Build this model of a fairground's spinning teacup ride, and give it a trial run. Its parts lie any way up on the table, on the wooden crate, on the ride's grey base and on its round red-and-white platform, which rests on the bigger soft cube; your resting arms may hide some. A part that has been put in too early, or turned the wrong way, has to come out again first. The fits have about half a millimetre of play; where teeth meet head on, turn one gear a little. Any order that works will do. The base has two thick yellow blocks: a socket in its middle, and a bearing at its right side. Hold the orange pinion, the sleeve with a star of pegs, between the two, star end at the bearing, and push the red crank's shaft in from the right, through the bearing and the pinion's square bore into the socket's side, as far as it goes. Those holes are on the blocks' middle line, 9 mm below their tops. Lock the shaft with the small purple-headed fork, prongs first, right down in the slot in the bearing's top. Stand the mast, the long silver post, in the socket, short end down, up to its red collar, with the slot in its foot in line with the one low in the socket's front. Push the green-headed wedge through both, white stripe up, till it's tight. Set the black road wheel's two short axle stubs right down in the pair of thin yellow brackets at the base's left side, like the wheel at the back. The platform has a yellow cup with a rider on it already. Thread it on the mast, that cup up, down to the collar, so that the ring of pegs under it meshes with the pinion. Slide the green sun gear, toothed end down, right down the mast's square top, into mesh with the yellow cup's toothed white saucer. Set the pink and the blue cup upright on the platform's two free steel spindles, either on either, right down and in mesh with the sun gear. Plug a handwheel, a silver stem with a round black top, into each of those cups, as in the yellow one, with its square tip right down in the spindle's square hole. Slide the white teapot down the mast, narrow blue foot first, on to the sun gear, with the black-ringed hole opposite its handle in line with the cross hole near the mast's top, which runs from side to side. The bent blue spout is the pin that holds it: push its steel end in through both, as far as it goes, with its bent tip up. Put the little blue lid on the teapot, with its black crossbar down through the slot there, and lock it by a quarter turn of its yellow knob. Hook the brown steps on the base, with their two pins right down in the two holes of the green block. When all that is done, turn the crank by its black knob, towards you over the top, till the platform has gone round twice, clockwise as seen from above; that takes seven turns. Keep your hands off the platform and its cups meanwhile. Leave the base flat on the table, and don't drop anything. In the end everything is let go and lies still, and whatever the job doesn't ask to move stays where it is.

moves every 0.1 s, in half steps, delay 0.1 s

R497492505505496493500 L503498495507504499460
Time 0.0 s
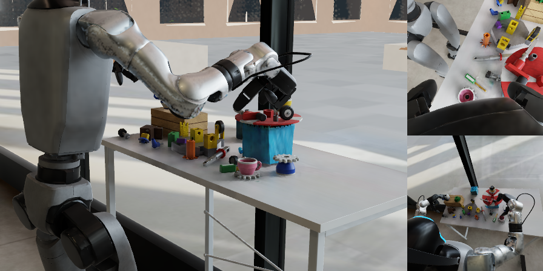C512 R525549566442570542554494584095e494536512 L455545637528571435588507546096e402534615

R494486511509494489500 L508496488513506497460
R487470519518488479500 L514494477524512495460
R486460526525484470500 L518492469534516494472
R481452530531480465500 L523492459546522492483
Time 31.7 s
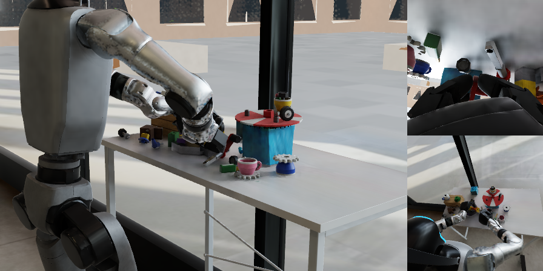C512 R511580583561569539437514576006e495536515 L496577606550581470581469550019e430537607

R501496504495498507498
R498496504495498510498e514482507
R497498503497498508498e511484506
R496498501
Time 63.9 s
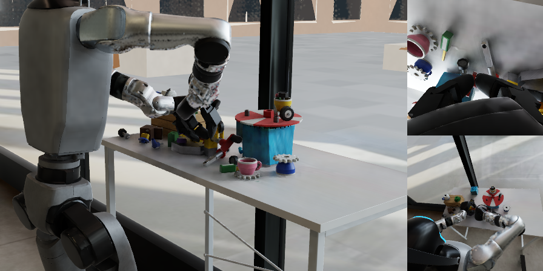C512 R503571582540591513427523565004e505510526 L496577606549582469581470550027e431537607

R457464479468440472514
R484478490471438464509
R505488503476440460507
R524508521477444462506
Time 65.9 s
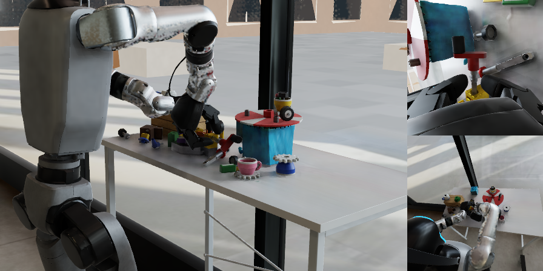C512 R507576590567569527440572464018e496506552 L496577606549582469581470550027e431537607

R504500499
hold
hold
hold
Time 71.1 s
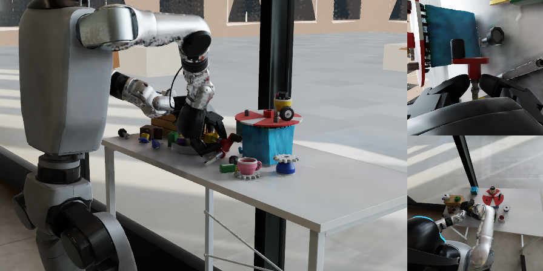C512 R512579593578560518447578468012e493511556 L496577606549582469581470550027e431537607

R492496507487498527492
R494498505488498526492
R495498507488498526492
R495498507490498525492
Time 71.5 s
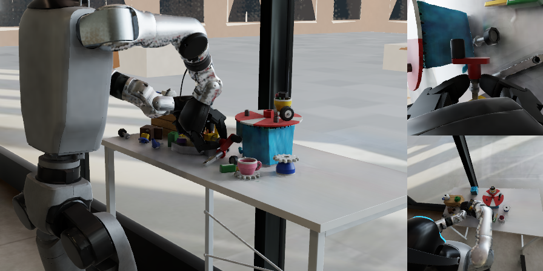C512 R511579593566574512434565462012e490513558 L496577606549582469581470550027e431537607

R498496507490498519492
R495496507501498504492
R497496505511498488492
R491498505515498481492
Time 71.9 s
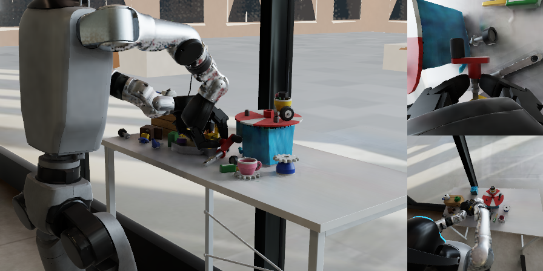C512 R511579593562578509431560459012e489515560 L496577606549582469581470550027e431537607

R492498507516498478492
R492498507514498480492
R491496508515498481492
R492496507511500491492
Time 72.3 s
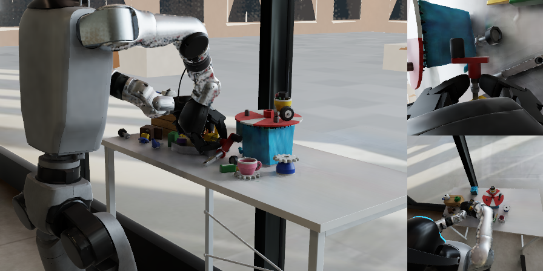C512 R511579593572567516441572464012e492512557 L496577606549582469581470550027e431537607

R491498505503500500492
R492498507
R492496507
R492496507
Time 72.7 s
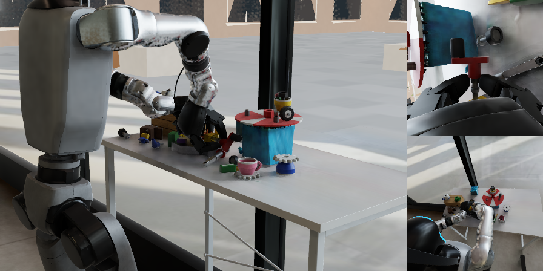C512 R511579593575565517443575466012e492511557 L496577606549582469581470550027e431537607

R492498507
R492498507
R492498507
R494498505
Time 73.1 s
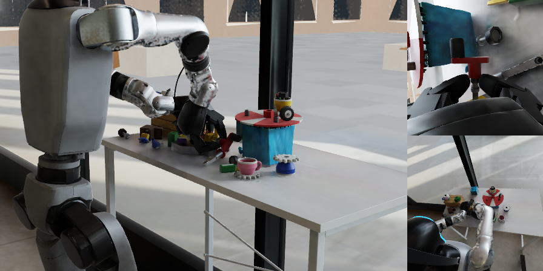C512 R511579593574565516442574466012e492511557 L496577606549582469581470550027e431537607

R497498505
R497498505
R498498504
R500498506
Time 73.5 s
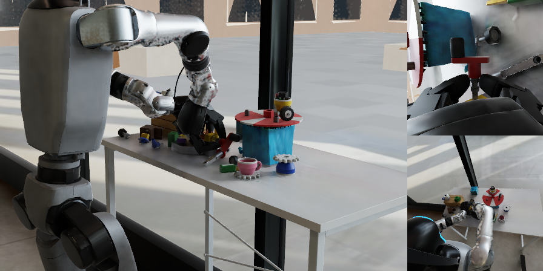C512 R511579593573566516442573465010e492511557 L496577606549582469581470550027e431537607

R501500502502500499495
hold
R505500496499500498500 L500500500497500505500
R508500491495500497496 L501500502494500511500
R508500491 L500500503491500514500
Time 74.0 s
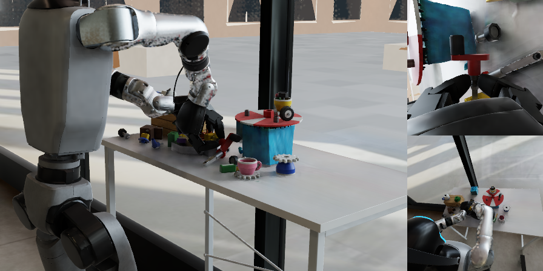C512 R510579594573566517442573466009e492511557 L496577606548582469582471550027e431537607

R509500489 L500502503490498516500
R509500489 L498502501494498511470
R509500489 L498502501495498507470
R509502489 L497502500497500503481
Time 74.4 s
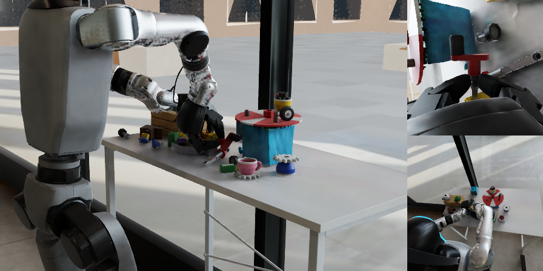C512 R510579594573566517442573465009e492511557 L496576607542584465584479551021e432535607

R509502489 L498500501498500501484
R509502489 L498500501500500500484
R509502489 L498500501500498500484
R509502489
R508502491
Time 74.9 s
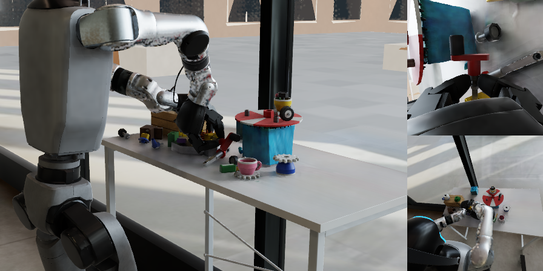C512 R510579593573566517442573465009e492511557 L496576606541584465584480551020e432535607

R506500492
R505500493
hold
hold
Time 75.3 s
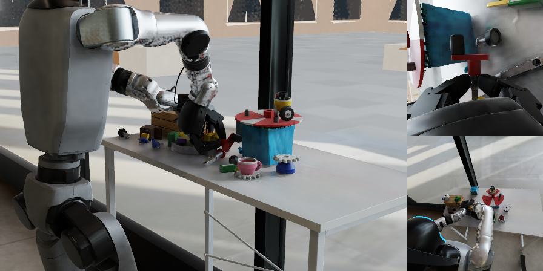C512 R511579592574566516442573464009e492511557 L496576606541584465584480551020e432535607

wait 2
R500500500497500508496 L501500502505500493490
R500500500492500515496 L500500500507500486490
R501500502489500521496 L501500502511502479490
R501500502489500521496 L500500500514502477490
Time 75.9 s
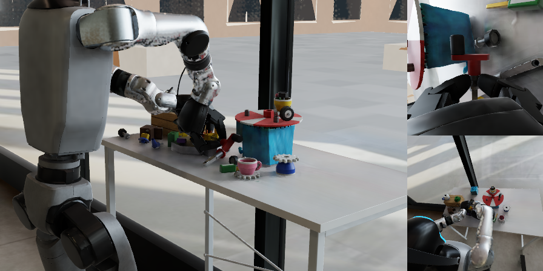C512 R511579592570570514439569462009e492511558 L496576606546582467582475551020e431536607

R501500502489500521496 L500500500516502478490
R503500500487502519496 L500500500516500478490
R503500500492502512496 L501502502511500488490
R504500499497502505496 L501502502508502493490
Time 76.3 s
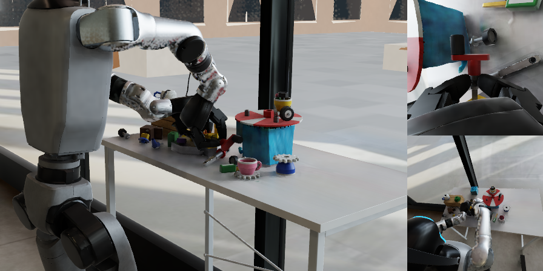C512 R510579592561579509431558457008e489515560 L496577606556578473578461549020e429539606

R503500497 L500502500
hold
hold
hold
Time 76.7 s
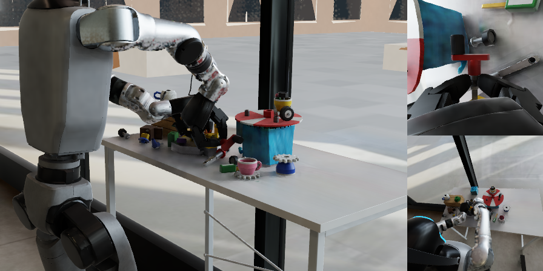C512 R511579592560580508430557457008e488516560 L496577607558577474577458548020e429539606

hold
R500500500500500500514 L499502498498500501490
R498500501500500500512 L500500497
R498500501500500500508
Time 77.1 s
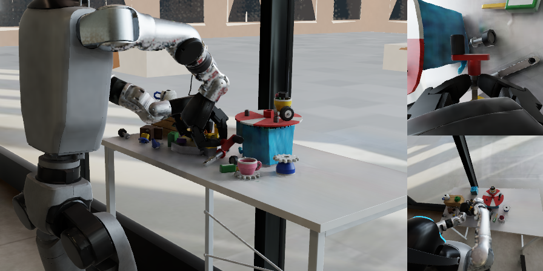C512 R511579592560580507430557457009e488516560 L496577607558578474578458547020e429539606

R498500501500500500505
R498500501508500488505
R498500501516500476505
R490500501520498472505
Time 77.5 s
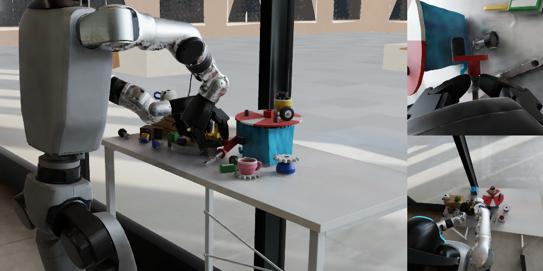C512 R512579592565576509433562458010e489515559 L496577606557578474578459547020e429539606

R484502506520496472500
R485500508522496470500
R487500509522498470500
R487498509517498483487
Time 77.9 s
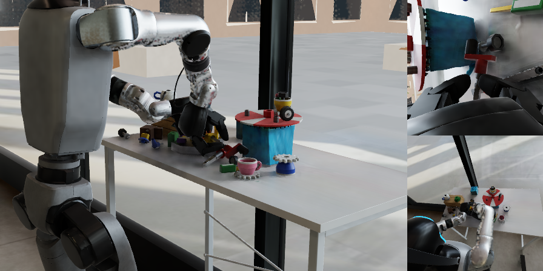C512 R513579591578560517448578465010e493511556 L496577606557578474578459548020e429539606

R488498508509498495487
R488498508505500503494
R491500505
R493500504
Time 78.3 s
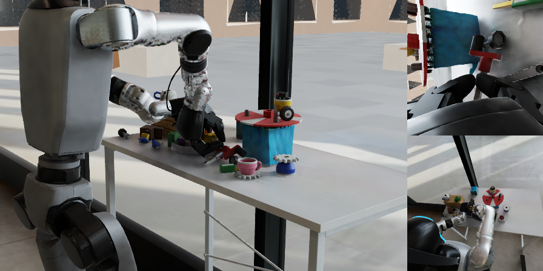C512 R512579592582554520453583469000e493511556 L496577606557578474578459548020e429539606

R493500504
R494500502
R496500501
hold
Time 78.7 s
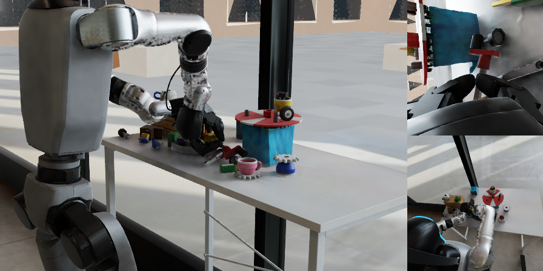C512 R511579592581555520452582470000e493510556 L496577606557578474578459548020e429539606

hold
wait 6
R500500500494500511500
R500500500487500522500
R503498503481500530500
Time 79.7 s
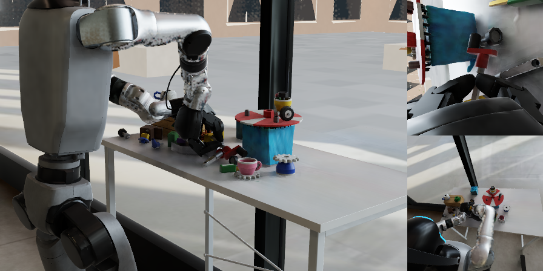C512 R510579592578559519448579468000e493511556 L496577606557578474578459548020e429539606

R505496503479500531500
R508496501480500528500
R511498498480500528500
R511496498486500515500
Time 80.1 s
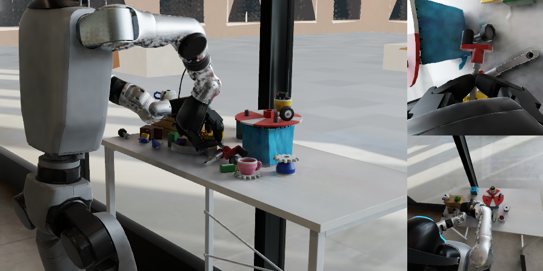C512 R509580593564576511433562460000e490513559 L496577606557578474578459548020e429539606

R516494500494500502500
R516494497
R511496498
R509498498
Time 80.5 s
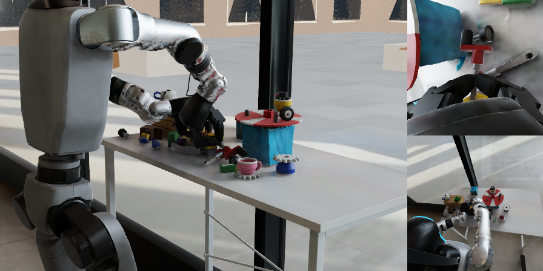C512 R509579593560580508430557458000e488515560 L496577606557578474578459548020e429539606

R509498498
R507498499
R503498500
hold
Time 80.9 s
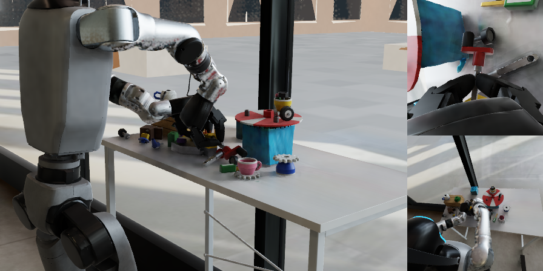C512 R510579592561579508430558457000e488515560 L496577606557578474578459548020e429539606

hold
hold
R499500498514496504519
R499502496526490509519
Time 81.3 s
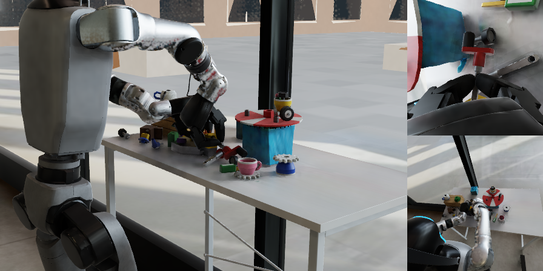C512 R511579592562578510432559457000e490514558 L496577606557578474578459548020e429539606

R493502492537486515517
R480504499540482518512
R483502499541482517508
R483504499540482515507
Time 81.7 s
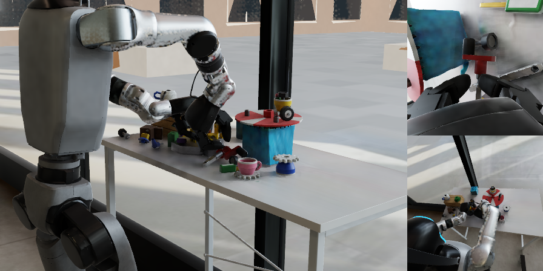C512 R512579590555578530430562466011e497511551 L496577606557578474578459548020e429539606

R484504500527488513506
R484500506515492508505
R487500509507496505505
R490502504503500503505
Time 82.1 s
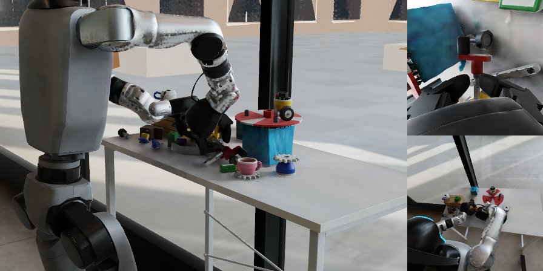C512 R511580590550576542429563469012e500512546 L496577606557578474578459548020e429539606

R493500504
R491502502
R494502502
hold
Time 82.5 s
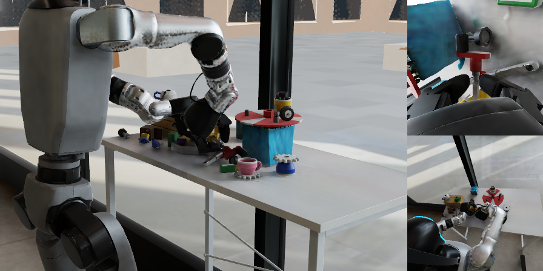C512 R510580590549576542428563470013e500512546 L496577606557578474578459548020e429539606

hold
hold
R503504503
R505508506501498502500
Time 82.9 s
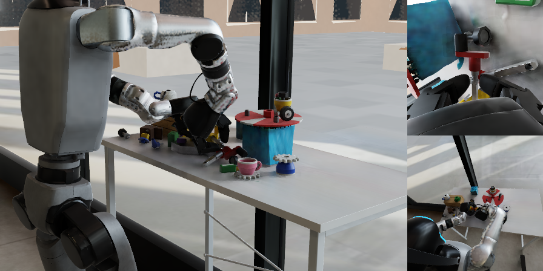C512 R510580590549576542428563470013e500513546 L496577606557578474578459548020e429539606

R511510509
R511506509
R511504509
R508506509
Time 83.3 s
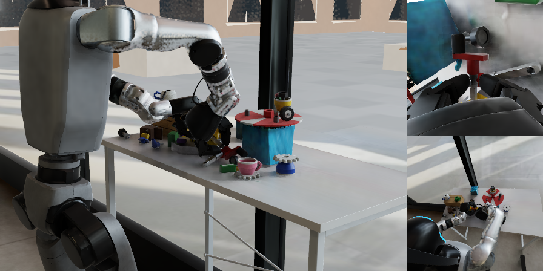C512 R511582591548577543427562470013e499515547 L496577606557578474578459548020e429539606

R507504508
R505500506
R503498503500498500485
R501498502500498500485
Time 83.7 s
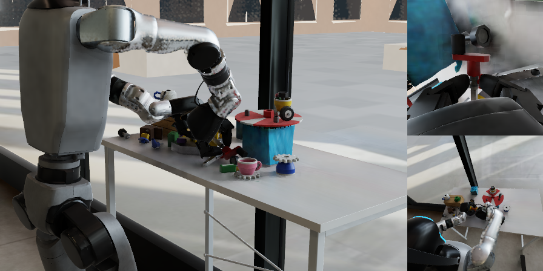C512 R512583592548577543427562470012e498517548 L496577606557578474578459548020e429539606

R501498502500498500492
R500500500500498500495
R501500502500498500495
R500500500500500500495
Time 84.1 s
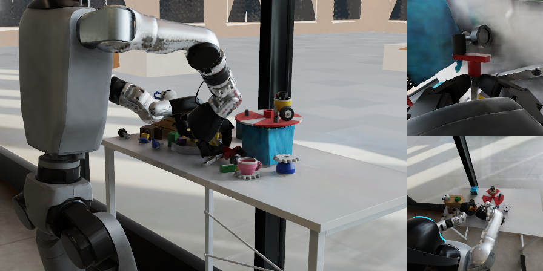C512 R512583592547577543427562470009e498517548 L496577606557578474578459548020e429539606

hold
hold
hold
hold
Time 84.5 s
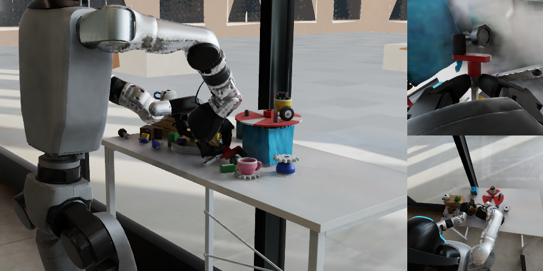C512 R512583592547577543428562470009e498517548 L496577606557578474578459548020e429539606

R500496500495500497496
R497494500488502495496
R499492498481504493496
R499492496476506491496
R500492494476508491496
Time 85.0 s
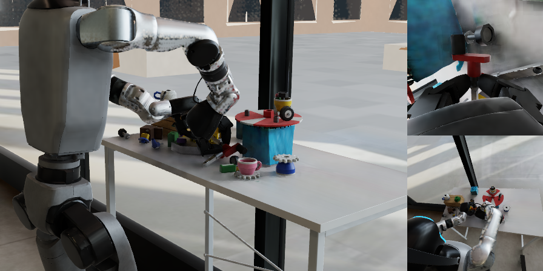C512 R512582592550578537430562465008e497515550 L496577606557578474578459548020e429539606

R502492493476508491496
R502492493478508493496
R502492493479506492496
R505494493483506493496
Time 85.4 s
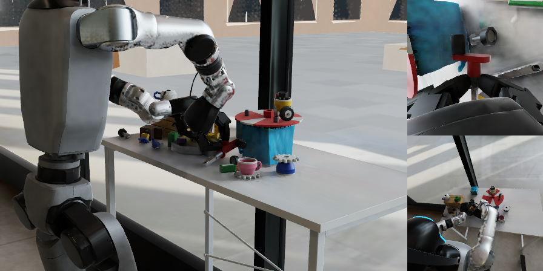C512 R512580592556579526432561459008e495513554 L496577606557578474578459548020e429539606

R505494493486504496496
R505496496490504498496
R505498496496504498496
R505498496
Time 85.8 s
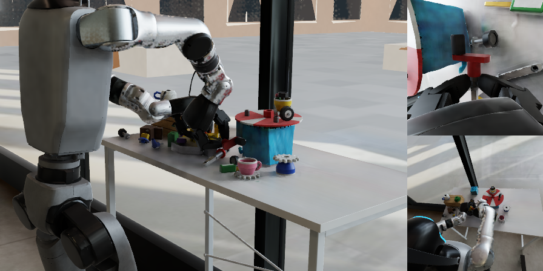C512 R512579591558579520433560456008e493513556 L496577606557578474578459548020e429539606

R503500497
hold
hold
hold
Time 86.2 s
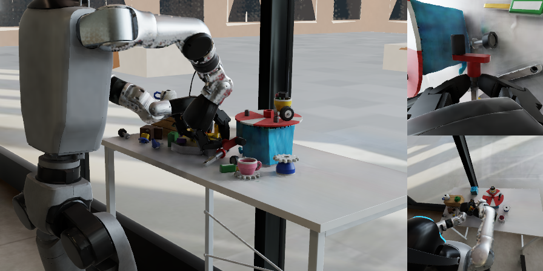C512 R512579591558579519433560457008e493513556 L496577606557578474578459548020e429539606

R500500503
R495500507500498500496
R494500508
R494500508
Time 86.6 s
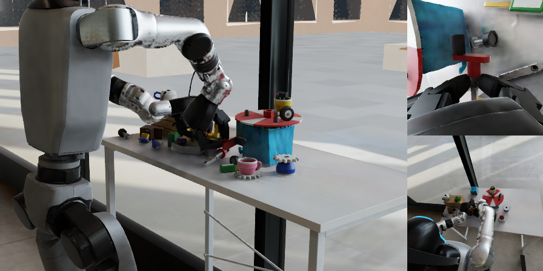C512 R512579591558579519433560456008e493513556 L496577606557578474578459548020e429539606

R495500507
R495500507
R495502507
R494502508
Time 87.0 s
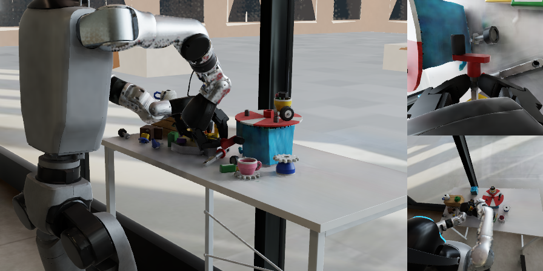C512 R511579593558579519433560456008e492513557 L496577606557578474578459548020e429539606

R495502507
R495502507
R494502508
R492502509
